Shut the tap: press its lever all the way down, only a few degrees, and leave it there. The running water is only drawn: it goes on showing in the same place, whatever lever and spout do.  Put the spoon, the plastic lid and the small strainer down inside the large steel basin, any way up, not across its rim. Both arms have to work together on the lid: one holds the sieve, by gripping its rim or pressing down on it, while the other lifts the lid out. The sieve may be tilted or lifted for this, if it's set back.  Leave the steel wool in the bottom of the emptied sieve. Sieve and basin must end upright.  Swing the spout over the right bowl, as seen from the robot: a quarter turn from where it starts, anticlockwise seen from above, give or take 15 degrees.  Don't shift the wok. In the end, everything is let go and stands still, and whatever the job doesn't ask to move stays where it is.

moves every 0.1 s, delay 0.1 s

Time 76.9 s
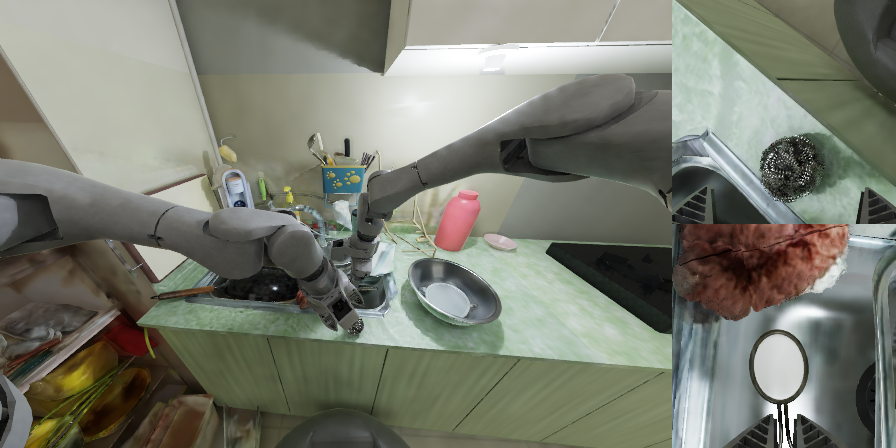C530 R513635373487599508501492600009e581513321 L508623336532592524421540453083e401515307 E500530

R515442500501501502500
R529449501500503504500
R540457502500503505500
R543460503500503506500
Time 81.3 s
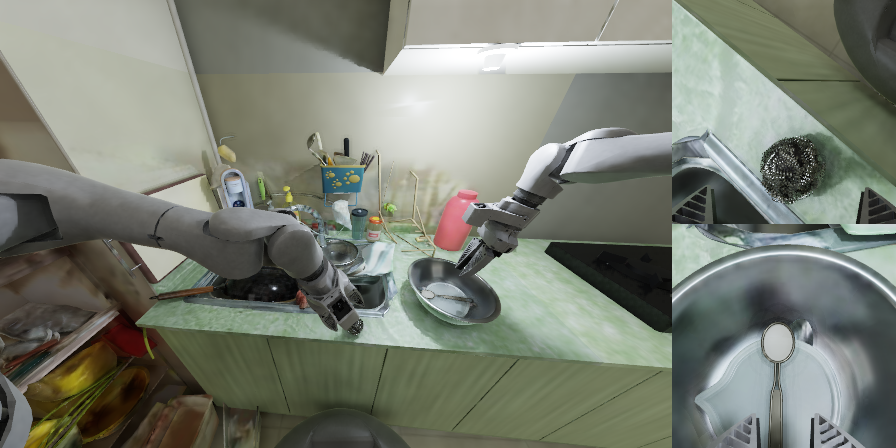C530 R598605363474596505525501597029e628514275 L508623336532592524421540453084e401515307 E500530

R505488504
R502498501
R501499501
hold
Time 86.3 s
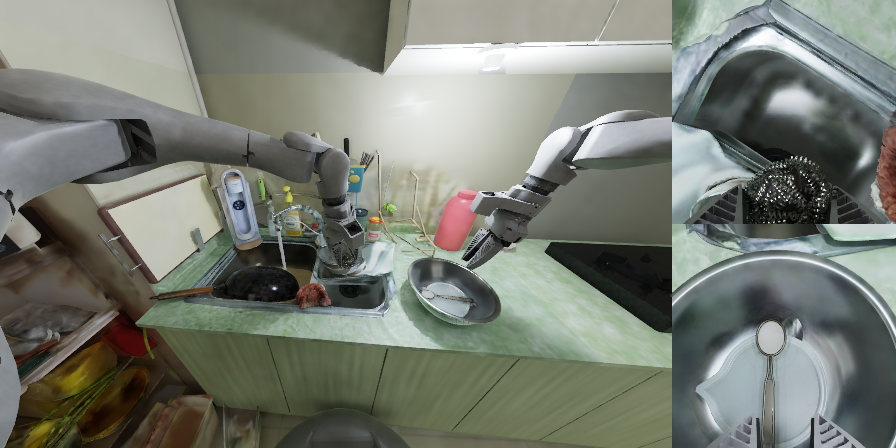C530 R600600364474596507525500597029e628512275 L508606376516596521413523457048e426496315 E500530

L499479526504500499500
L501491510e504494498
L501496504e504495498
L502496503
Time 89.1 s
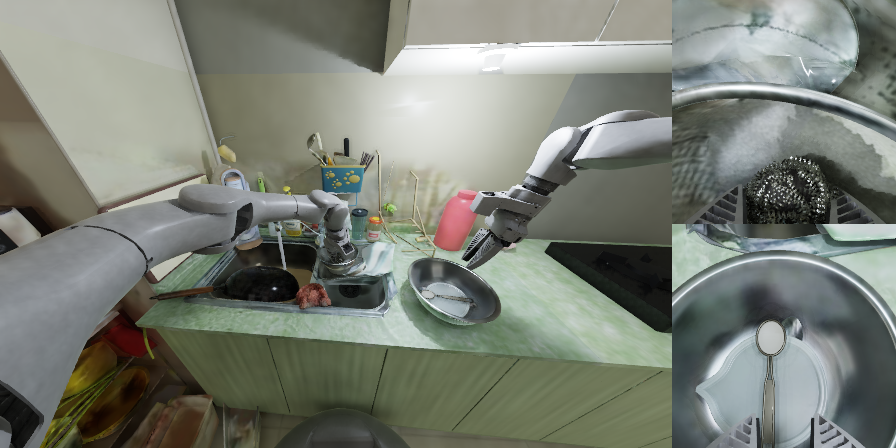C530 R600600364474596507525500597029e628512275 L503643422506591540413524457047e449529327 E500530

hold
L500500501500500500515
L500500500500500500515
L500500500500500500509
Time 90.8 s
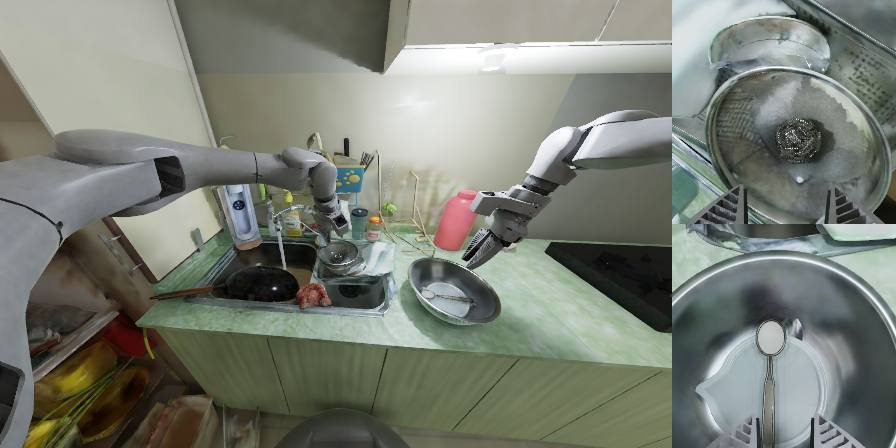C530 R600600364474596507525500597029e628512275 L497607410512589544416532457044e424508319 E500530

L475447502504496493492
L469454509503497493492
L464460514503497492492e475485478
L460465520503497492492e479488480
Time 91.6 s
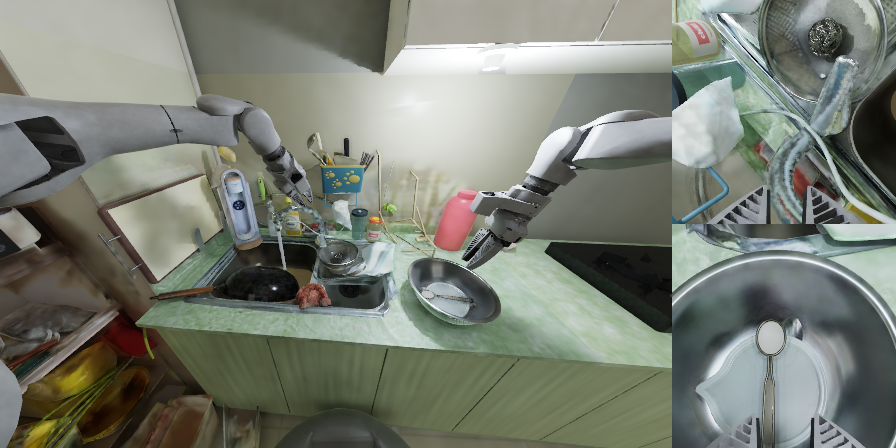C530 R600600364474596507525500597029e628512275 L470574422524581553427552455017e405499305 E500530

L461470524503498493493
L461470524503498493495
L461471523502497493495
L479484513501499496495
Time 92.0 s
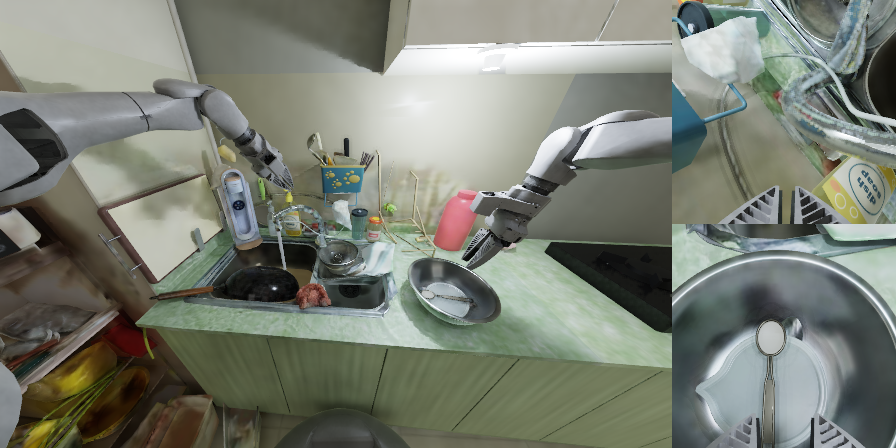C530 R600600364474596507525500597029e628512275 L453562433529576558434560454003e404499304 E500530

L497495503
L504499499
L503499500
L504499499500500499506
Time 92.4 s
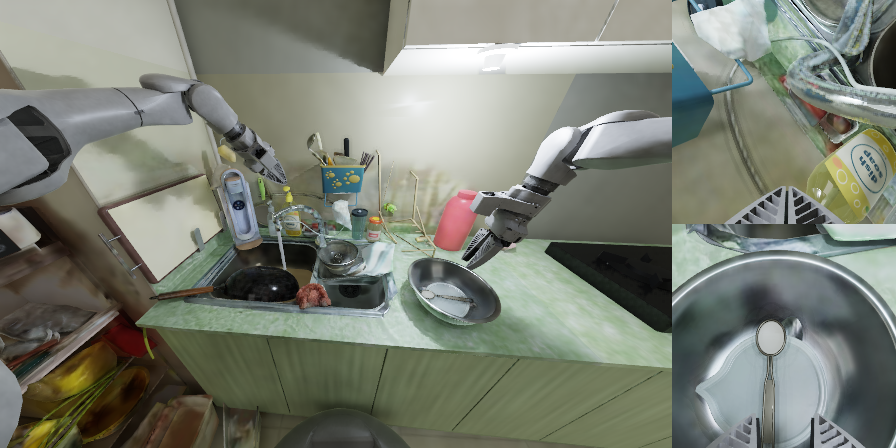C530 R600600364474596507525500597029e628512275 L449559435530575559436562454000e405499304 E500530

L504500499
hold
hold
hold
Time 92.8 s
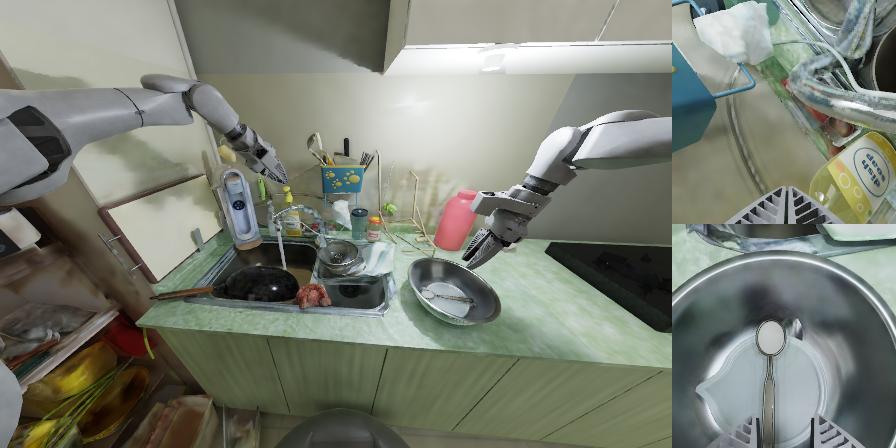C530 R600600364474596507525500597029e628512275 L450559435531575558436562455000e405500305 E500530

L501519508e503507506
L504561522e510523519
L504599526e516538527
L505593515e513535522
L503549504e507518511
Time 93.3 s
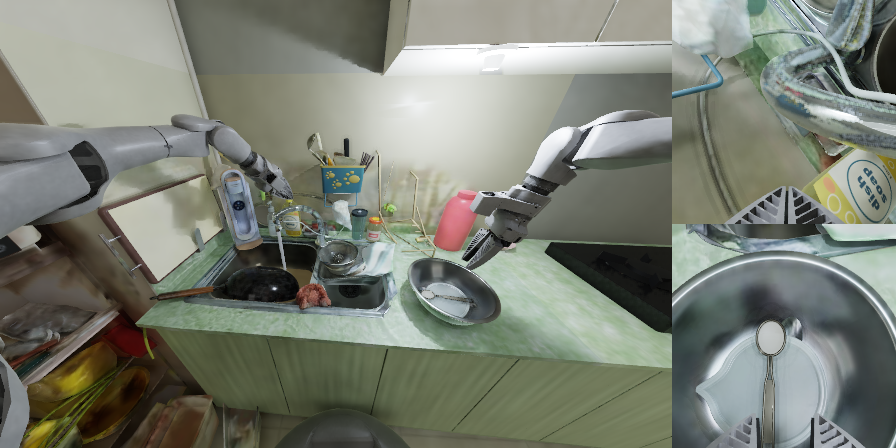C530 R600600364474596507525500597029e628512275 L452582443532574560437563455000e408507311 E500530

L500514500
L498503500
L498503500
L498503500
L498503500
L499502500
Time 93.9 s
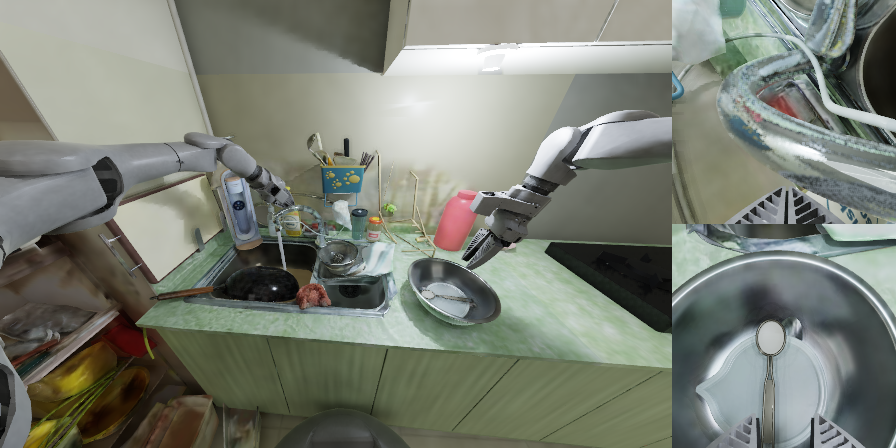C530 R600600364474596507525500597029e628512275 L453589444532574559437563455000e410511313 E500530

hold
L503501495
L506501490500499500500
L506500488500498500500
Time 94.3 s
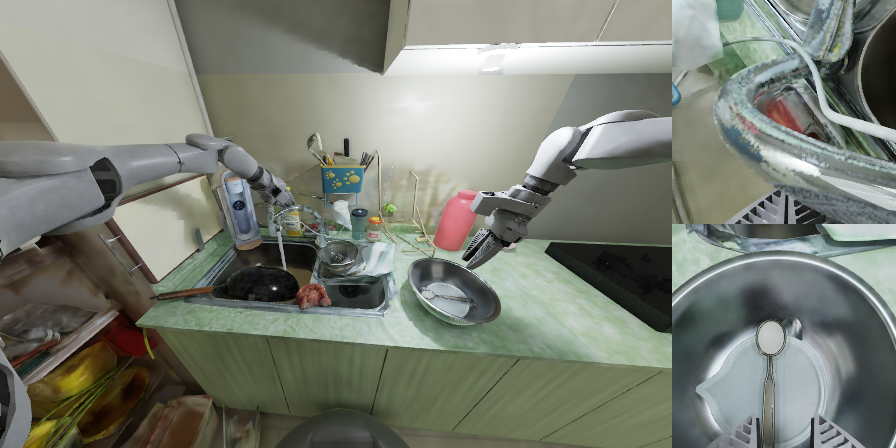C530 R600600364474596507525500597029e628512275 L454590442532575559436563455000e409511312 E500530

L505499488
L506499488500498500500
L506499488
L507499487500498501500
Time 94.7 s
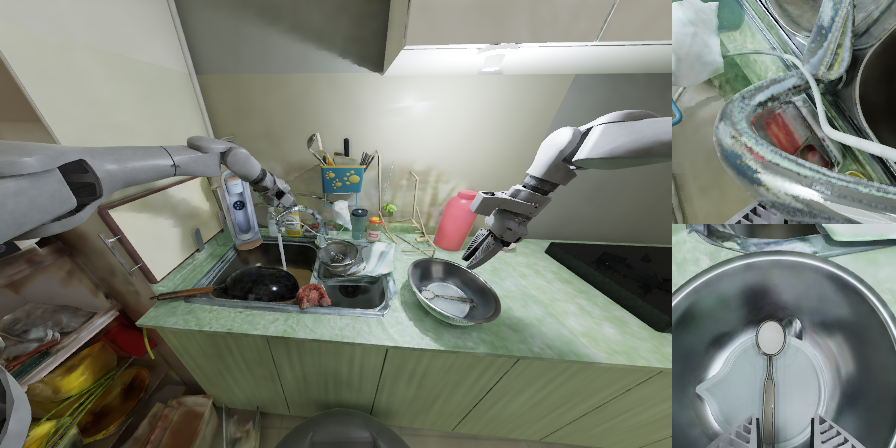C530 R600600364474596507525500597029e628512275 L457591438530574560438563453000e404511308 E500530

L504499490
L505498491500498500500
L507499491
L509499489500499500500
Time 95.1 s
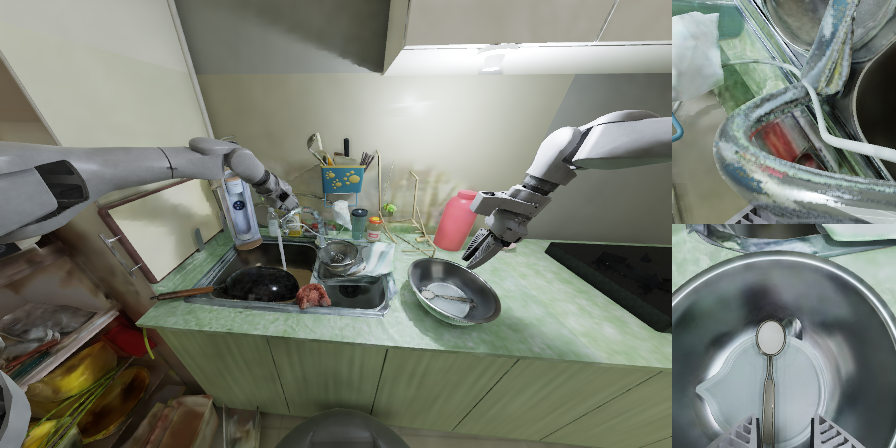C530 R600600364474596507525500597029e628512275 L460590434528575560438562452000e401510306 E500530

L510499488500499501500
L510499488500498501500
L509499489
L509499489500498500500
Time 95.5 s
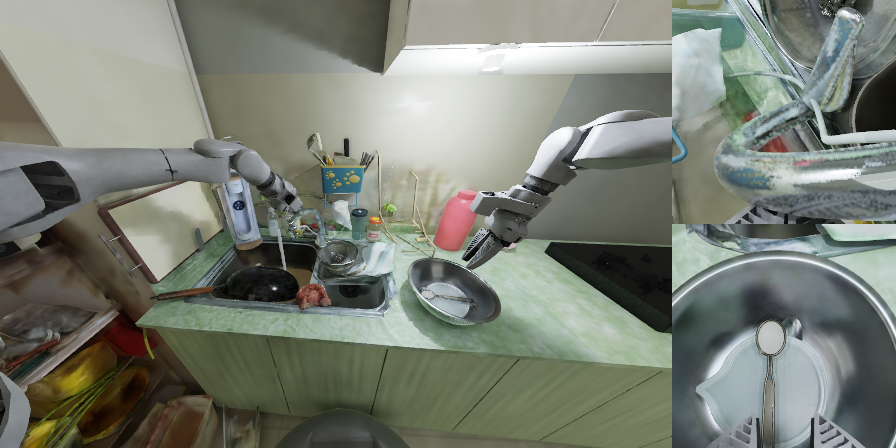C530 R600600364474596507525500597029e628512275 L464590430526575561439562451000e399510304 E500530

L505500492
L507500494
L510500494500499501500
L514500492
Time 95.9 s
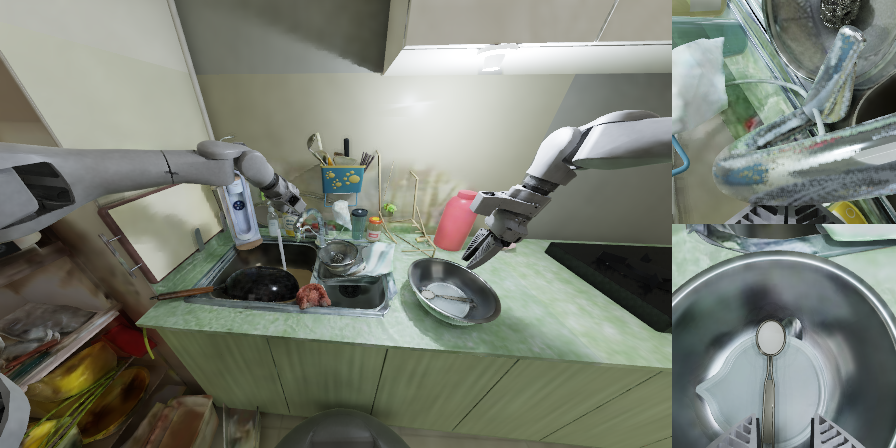C530 R600600364474596507525500597029e628512275 L467590427525574562440562449000e399510304 E500530

L516500492500499501500
L515499492
L515499492500499500500
L515500492500498500500
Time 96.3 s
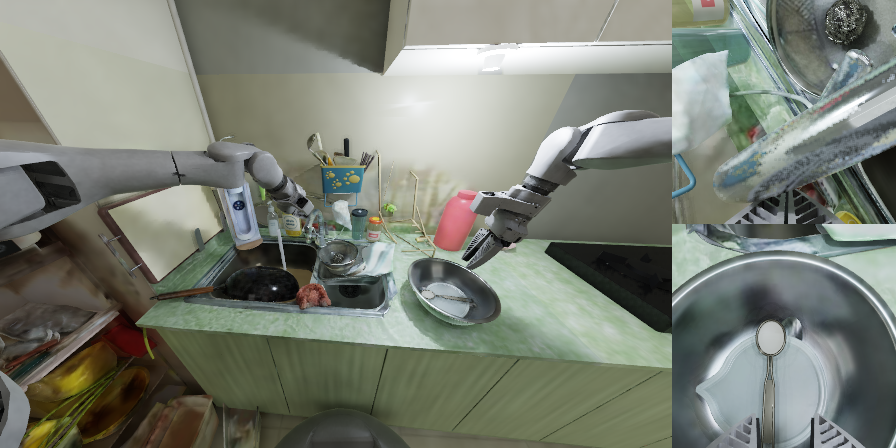C530 R600600364474596507525500597029e628512275 L472590424523574563441562448000e400509305 E500530

L510500494
L512500496
L514500497499499500500
L517499497
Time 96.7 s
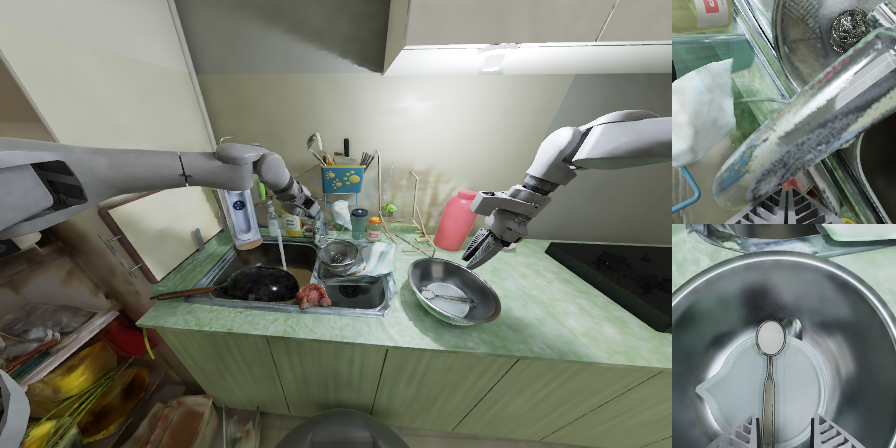C530 R600600364474596507525500597029e628512275 L476590423521574564442562447000e401509306 E500530

L518499496499499500500
L519499496
L520499496500499500500
L519500496
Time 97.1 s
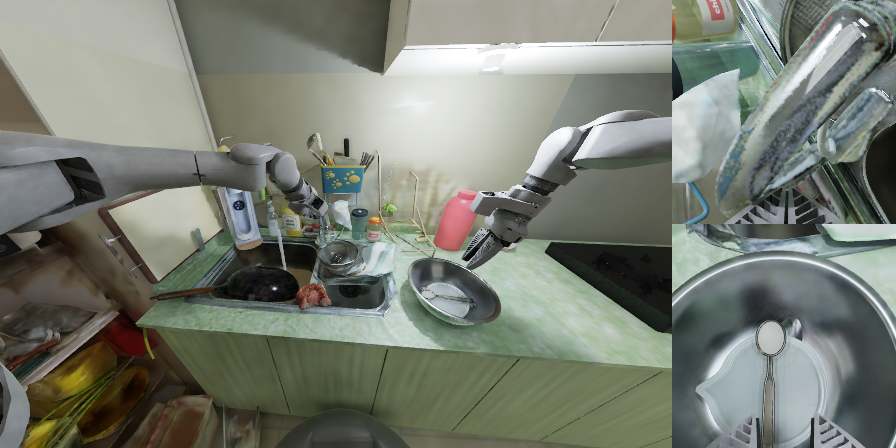C530 R600600364474596507525500597029e628512275 L481590423519574564442561446000e405508309 E500530

L514500497
L513499499499499500500
L515499501
L517499502500499500500
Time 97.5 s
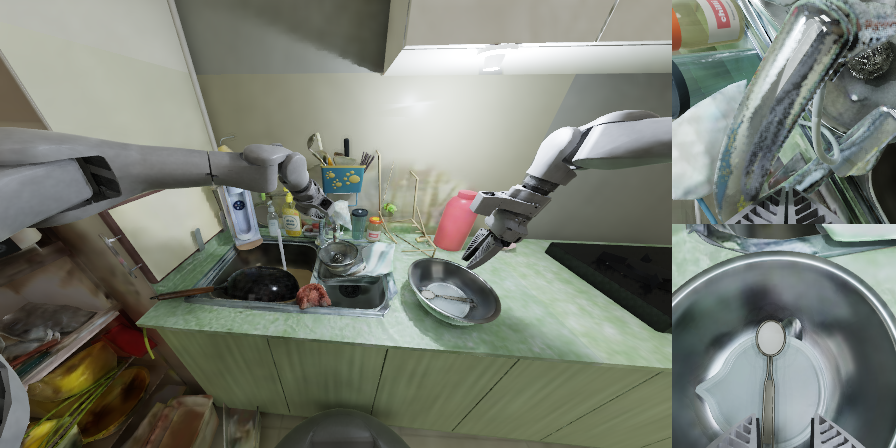C530 R600600364474596507525500597029e628512275 L486591422518575564443561445000e409508312 E500530

L517499502500498500500
L517499502
L518499503
L518500503499499499500
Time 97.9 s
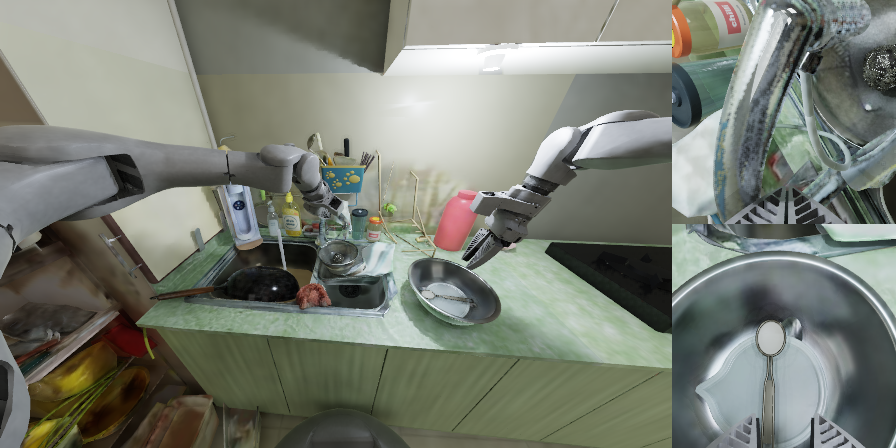C530 R600600364474596507525500597029e628512275 L492590424516574565443561444000e415507315 E500530

L512500501
L495485486
L481469473
L474458470
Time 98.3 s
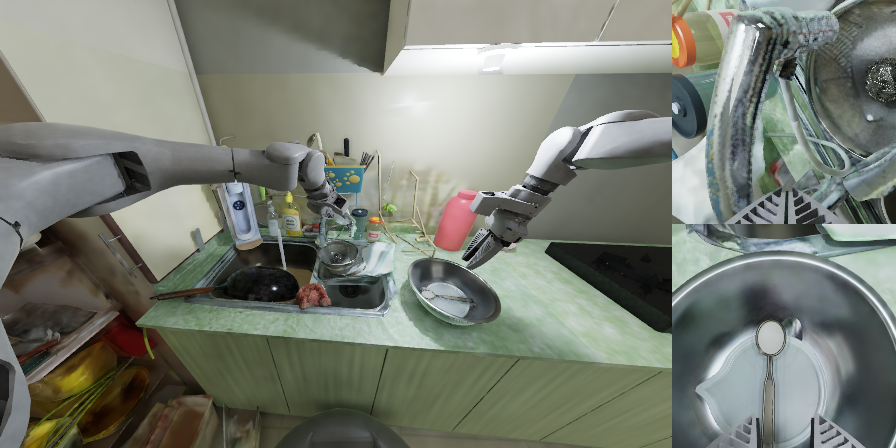C530 R600600364474596507525500597029e628512275 L493588421516575564444560443000e415506314 E500530

L472458470
L471458470501499500540
L472458470501499500540
L484473483500499499524
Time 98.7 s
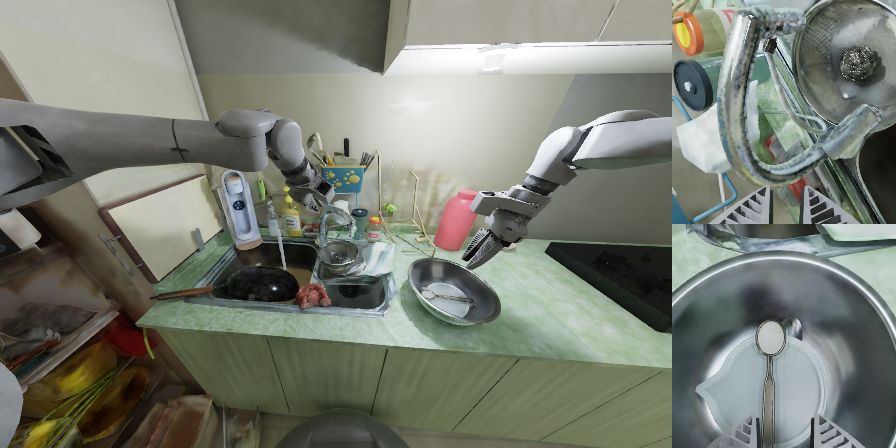C530 R600600364474596507525500597029e628512275 L482573408515575565444560443025e403500303 E500530

L494489495
L500499498
L501499498
L502499498
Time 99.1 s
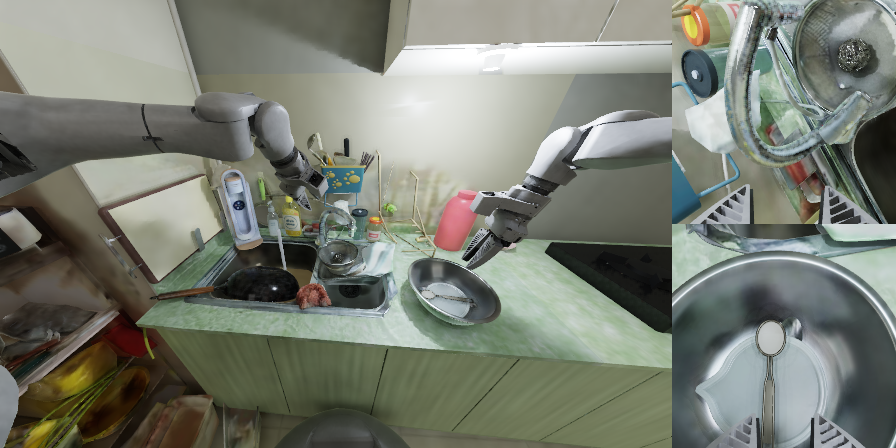C530 R600600364474596507525500597029e628512275 L479568406515574565445561443039e399498299 E500530

L502499498
L501499499
hold
hold
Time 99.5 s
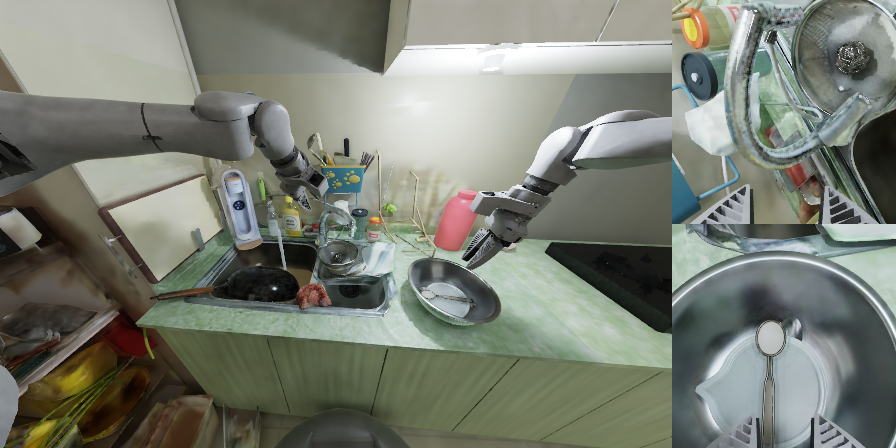C530 R600600364474596507525500597029e628512275 L480568405515575565445561443039e399498299 E500530

hold
hold
hold
hold
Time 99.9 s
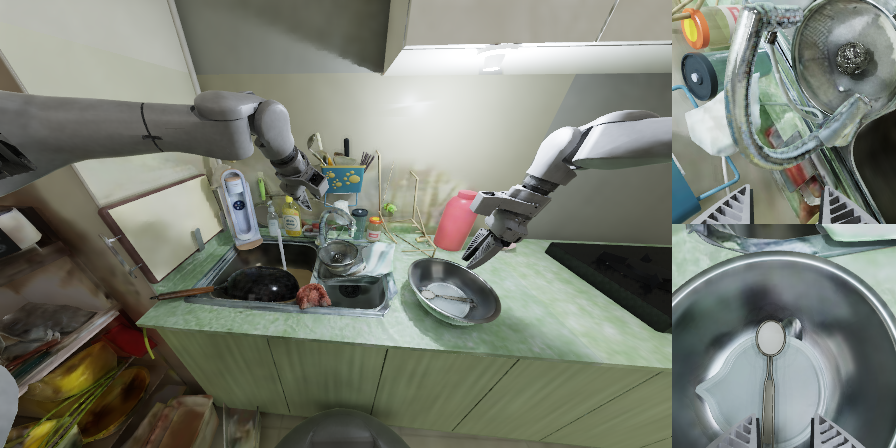C530 R600600364474596507525500597029e628512275 L480568405515575565445561443039e399498299 E500530

hold
hold
hold
hold
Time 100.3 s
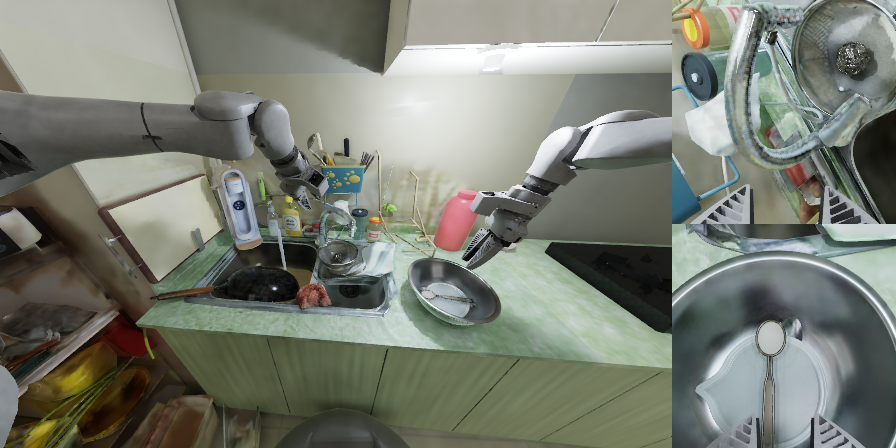C530 R600600364474596507525500597029e628512275 L480568405515575565445561443039e399498299 E500530

hold
hold
hold
hold
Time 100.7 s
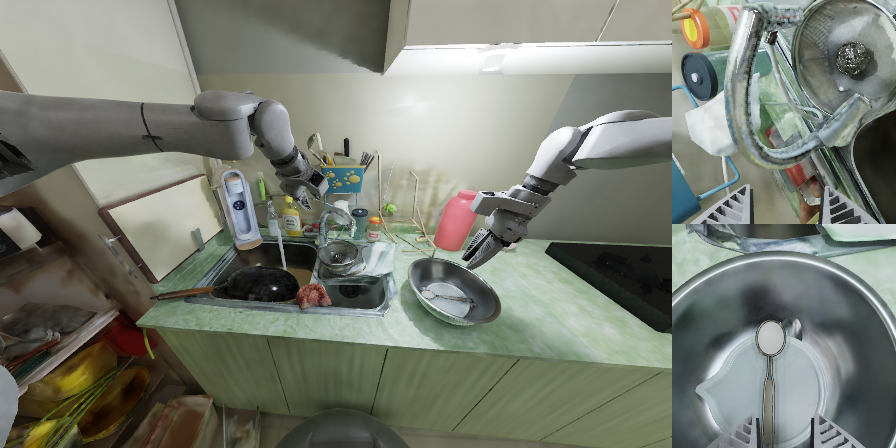C530 R600600364474596507525500597029e628512275 L480568405515575565445561443039e399498299 E500530

done
